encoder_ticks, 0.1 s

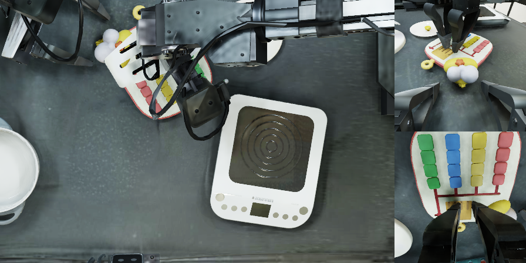R joints 0 21 10 -1 55 -119, 1 -36 34, 1 5 -100, -51 86 4, 13. L joints 20 22 50 52 -50 -19, 15 48 19, -35 -81 -47, -93 37 4, 62. Camera -114 -1 884, 0 -11 -99, 0 -99 11
2049,2288,2164,2040,2671,693,13,2279,2297,2615,2638,1483,1834,62

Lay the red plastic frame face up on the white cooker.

2049,2290,2167,2040,2666,692,13,2266,2301,2599,2631,1494,1826,62
